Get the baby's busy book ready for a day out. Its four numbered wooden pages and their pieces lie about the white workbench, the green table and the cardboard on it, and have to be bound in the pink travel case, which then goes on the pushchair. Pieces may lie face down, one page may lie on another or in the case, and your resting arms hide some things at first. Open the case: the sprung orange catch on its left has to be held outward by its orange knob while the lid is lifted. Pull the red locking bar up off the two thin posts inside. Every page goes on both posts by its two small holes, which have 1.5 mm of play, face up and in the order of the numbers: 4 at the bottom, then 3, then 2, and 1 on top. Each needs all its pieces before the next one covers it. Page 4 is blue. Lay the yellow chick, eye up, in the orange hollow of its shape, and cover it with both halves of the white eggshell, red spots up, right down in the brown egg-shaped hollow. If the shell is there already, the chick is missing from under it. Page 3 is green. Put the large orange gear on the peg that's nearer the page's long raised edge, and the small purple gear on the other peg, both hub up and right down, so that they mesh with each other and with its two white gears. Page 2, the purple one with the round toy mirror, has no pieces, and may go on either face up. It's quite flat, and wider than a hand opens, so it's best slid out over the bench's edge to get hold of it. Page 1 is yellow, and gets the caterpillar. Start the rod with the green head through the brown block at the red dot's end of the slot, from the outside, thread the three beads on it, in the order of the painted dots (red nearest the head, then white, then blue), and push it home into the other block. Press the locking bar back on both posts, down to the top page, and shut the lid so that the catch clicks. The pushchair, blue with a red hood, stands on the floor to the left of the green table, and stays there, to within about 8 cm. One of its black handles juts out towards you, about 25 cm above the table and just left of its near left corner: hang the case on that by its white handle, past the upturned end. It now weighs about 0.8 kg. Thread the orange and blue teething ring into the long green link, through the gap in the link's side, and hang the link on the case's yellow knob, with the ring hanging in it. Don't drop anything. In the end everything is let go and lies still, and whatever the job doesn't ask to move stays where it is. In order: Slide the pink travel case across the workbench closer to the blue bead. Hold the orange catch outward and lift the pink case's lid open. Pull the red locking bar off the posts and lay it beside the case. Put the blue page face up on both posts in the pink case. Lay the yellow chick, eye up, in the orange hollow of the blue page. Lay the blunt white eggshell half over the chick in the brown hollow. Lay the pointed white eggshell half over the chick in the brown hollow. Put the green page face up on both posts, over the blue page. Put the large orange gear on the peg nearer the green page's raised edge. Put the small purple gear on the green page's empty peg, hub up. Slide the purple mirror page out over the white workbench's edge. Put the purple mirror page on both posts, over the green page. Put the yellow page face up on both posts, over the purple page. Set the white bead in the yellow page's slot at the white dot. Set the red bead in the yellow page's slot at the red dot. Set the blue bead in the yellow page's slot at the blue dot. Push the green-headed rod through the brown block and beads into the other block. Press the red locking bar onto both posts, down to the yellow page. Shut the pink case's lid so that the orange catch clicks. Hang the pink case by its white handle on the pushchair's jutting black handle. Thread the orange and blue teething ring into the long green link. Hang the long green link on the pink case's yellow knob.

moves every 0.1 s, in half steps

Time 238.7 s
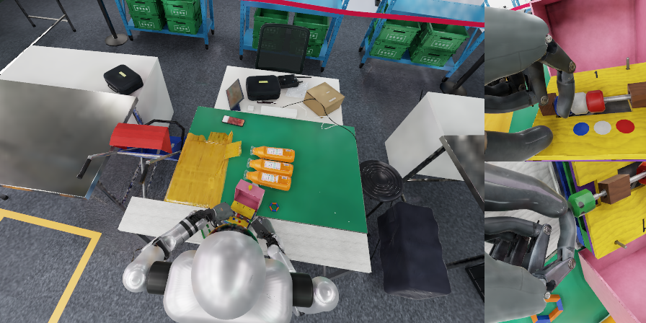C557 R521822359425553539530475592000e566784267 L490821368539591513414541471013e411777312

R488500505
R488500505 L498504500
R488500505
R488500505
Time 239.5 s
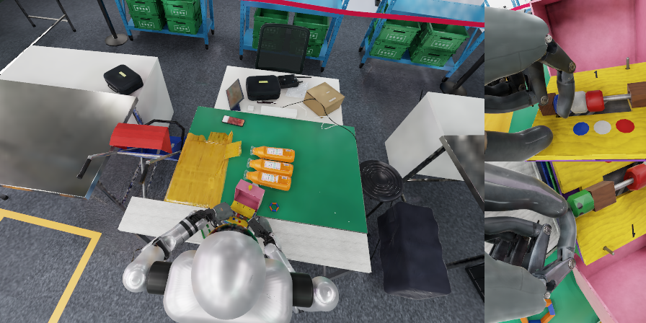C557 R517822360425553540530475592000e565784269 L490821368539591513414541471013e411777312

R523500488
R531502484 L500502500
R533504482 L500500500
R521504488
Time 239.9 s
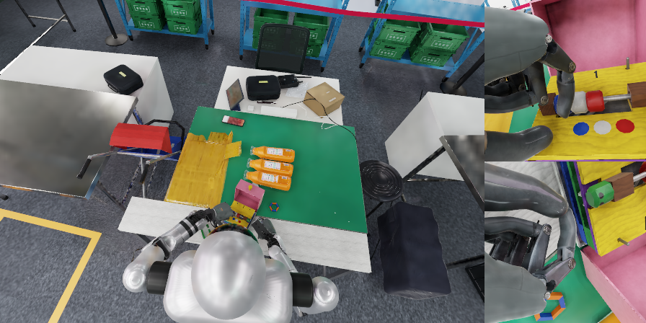C557 R522822358425553539530475592000e569784266 L490821368539591513414541471013e411777312

R510504495
hold
hold
R529482490500496496500 L491486483492492503500
R555462482499492490500 L483472463484486503500
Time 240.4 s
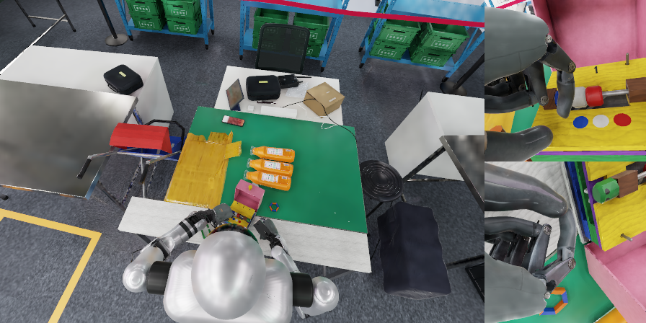C557 R526819357425554538528474593000e573784265 L488820365536593510414538466013e410778308

R585458480499488480500 L469490432472472502510
R599458477498482474500 L457516407460460505510
R609454478500480470500 L452532389454456507514
R607454478500480470500 L454530391456456507511
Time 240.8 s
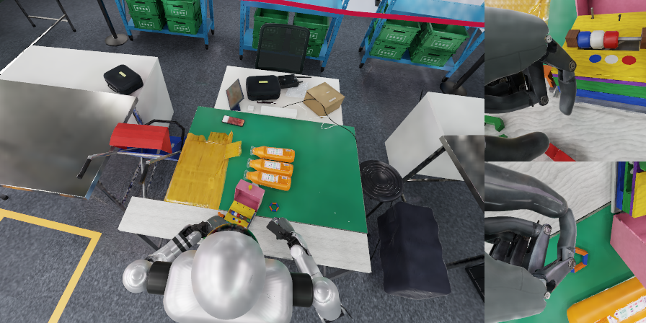C557 R542810353430565529513472595000e590780261 L481822349531595495424522439023e405782293

R607456478500480470500 L473516436476474504506
R607456478500480470500 L497502482494492498500
R607454478500480470500 L503492508
R605452478500480470500 L503492508
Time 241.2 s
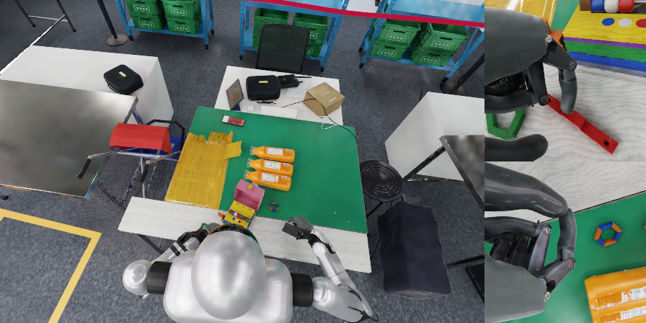C557 R566799348442580518491472596000e612766259 L477825340530595487431513429027e404783284

R605454478500480470500 L501494508
R605454478500478470500 L503494508
R563474485499488482500 L502494506
R522494496499498492500 L500496504
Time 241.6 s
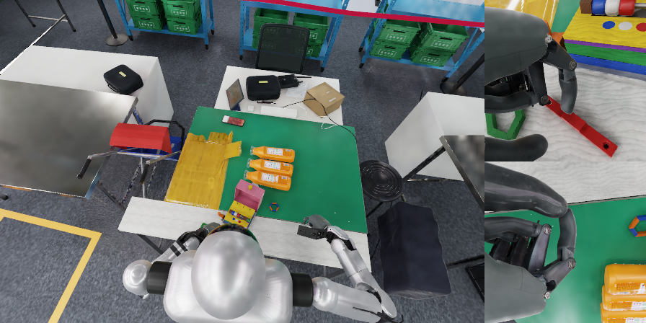C557 R581792345453588512476475594000e624753258 L478825340531594488431513428027e404783284

L500498504
hold
hold
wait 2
L507516508
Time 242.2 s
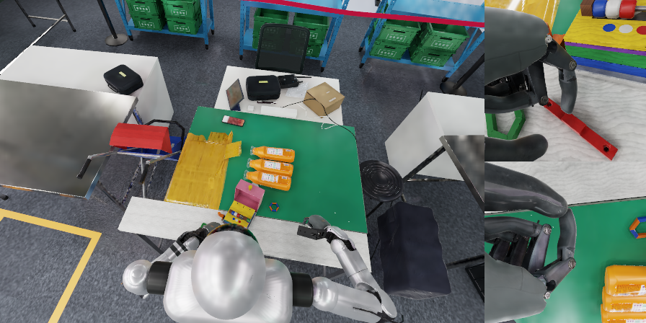C557 R581792344454588512476475594000e624753258 L478825341531594489432514428027e404783285

L513532515500502500500
L515536511500504500496
L513532509
L508528503
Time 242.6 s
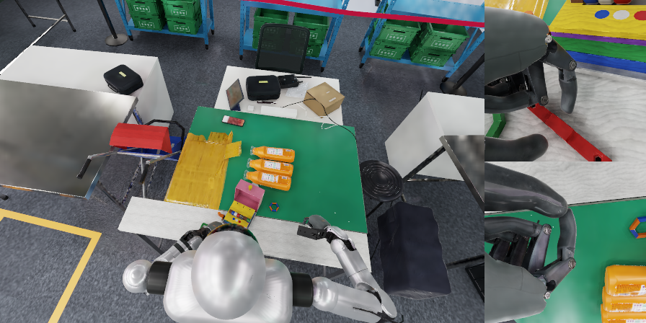C557 R581792344454588512476475594000e624753258 L480832344531594488431514429026e407783287

L504522500
L502516498500502500491
L502510498500502500491
L502506498500500500490
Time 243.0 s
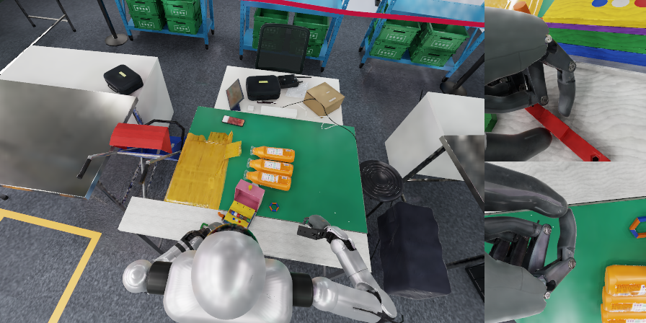C557 R581792344454588512476475594000e624753258 L480835344531594488431514429017e408783288

L502504498500500500493
L502504496500502500491
L500504496498502500492
L500504496498500502492
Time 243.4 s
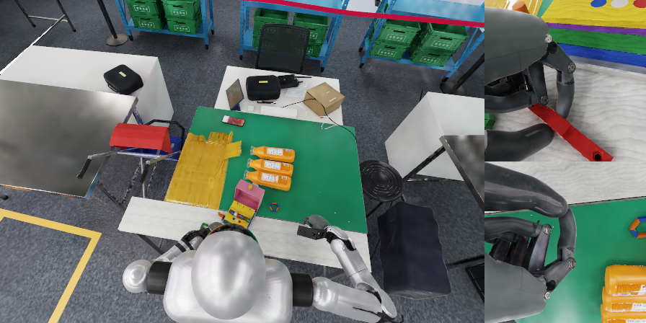C557 R581792344454588512476475594000e624753258 L480835344532594489431515429010e408783288

L500502496
L500502496
L500502496
L500494496
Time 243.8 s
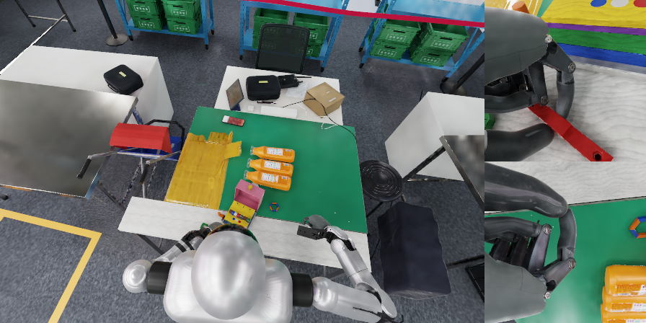C557 R581792344454588512476475594000e624753258 L481835344531594488431514429010e408783288

L500488496
L500472500
L498462502
L496474506
